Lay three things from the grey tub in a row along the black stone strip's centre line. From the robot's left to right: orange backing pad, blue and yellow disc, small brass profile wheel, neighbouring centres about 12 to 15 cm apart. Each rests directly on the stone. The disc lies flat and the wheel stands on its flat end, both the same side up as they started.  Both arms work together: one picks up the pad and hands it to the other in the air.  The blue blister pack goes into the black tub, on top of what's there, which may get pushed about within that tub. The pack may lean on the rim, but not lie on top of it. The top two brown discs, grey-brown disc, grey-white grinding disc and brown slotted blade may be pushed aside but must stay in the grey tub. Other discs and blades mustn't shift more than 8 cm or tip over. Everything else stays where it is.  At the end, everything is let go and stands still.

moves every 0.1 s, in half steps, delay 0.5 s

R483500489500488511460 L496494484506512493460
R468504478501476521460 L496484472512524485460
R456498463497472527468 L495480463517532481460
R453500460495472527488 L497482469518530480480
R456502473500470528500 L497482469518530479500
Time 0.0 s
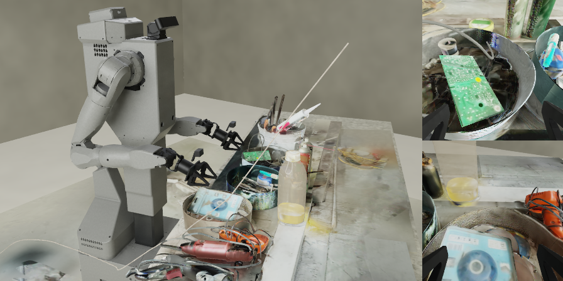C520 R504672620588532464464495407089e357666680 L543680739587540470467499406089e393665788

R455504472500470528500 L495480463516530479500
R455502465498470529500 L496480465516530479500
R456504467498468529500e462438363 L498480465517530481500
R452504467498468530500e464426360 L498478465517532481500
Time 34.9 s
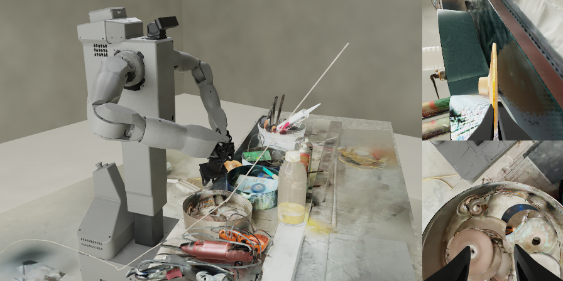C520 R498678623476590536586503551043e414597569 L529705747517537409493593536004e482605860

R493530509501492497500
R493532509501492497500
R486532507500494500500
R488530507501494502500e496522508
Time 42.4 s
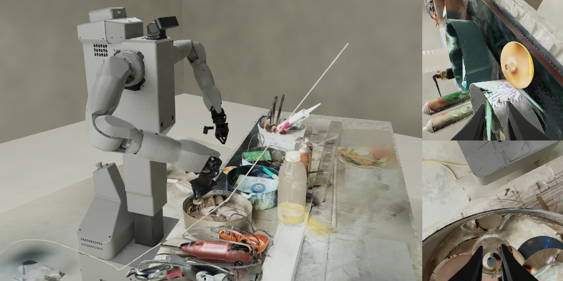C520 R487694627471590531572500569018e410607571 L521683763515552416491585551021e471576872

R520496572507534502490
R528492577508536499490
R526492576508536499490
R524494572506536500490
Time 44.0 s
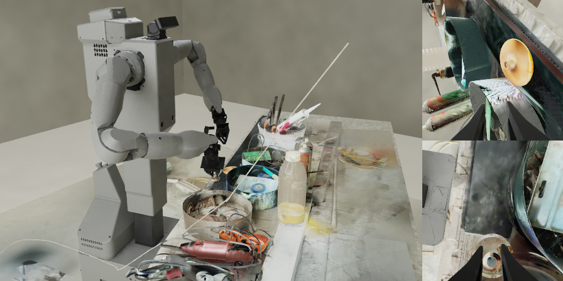C520 R508687667514588546597497477018e413622579 L521683763516552416491585551021e472576872

R488558515509534501490
R487556511505530502490
R485540516506520504490
R488526519506508504490e496508508
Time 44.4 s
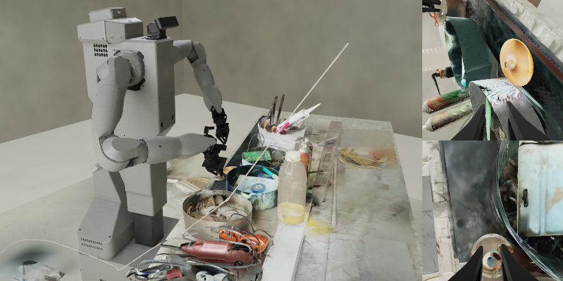C520 R512691673528586543587496452018e411632585 L521683763516552416491585551021e472576872

R498512513e509494495
R511504502
R513502500
R505506502
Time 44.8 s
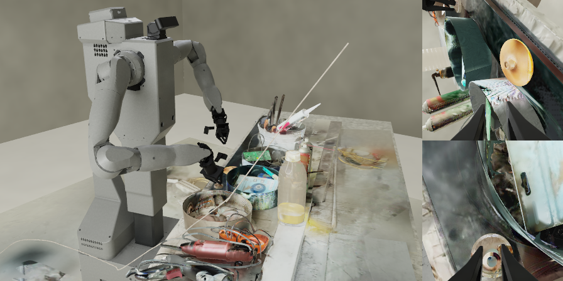C520 R511702674536585538574498433018e403641592 L521683763516552416491585551021e472576872

R502506506
R501508508e510492492
R502508510e512490491
R505500507
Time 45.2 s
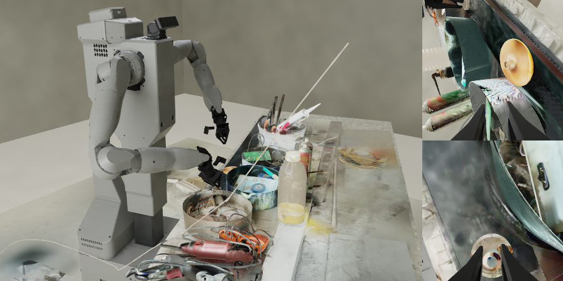C520 R510707676535585539573501432018e403642593 L521683763516552416491585551021e472576872

R504496501
R501496502
R499496503
R499496504
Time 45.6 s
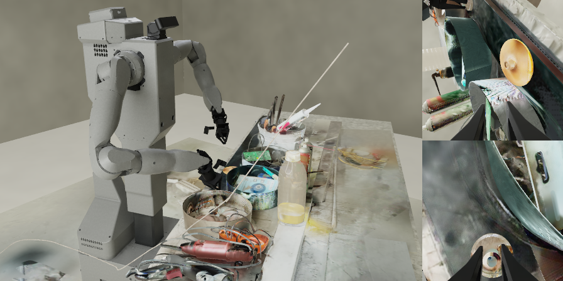C520 R510710675536585538573500431018e404642593 L521683763516552416491585551021e472576872

R499496504
R501496502
R499496503
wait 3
R501504502
